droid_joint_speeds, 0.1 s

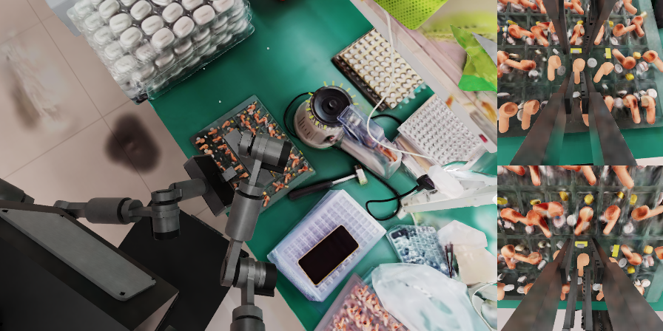R joints 136 -114 -94 -64 -16 110 37, 486 -103 27, 5 -1 -100, -38 -93 -1, 18. L joints -82 -125 155 -81 41 79 -36, 447 -87 27, 49 -27 -83, -41 -91 5, 8. Torso joints 595. Base. Camera 326 -195 903, 19 12 -98, 53 -85 0

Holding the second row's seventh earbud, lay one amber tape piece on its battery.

[0.00, 0.00, 0.00, 0.00, 0.00, 0.00, 0.00, 0.70, 0.00, 0.00, 0.00, 0.00, 0.00, 0.00, 0.00, 0.94, 0.000, 0.000, 0.000, 0.00]
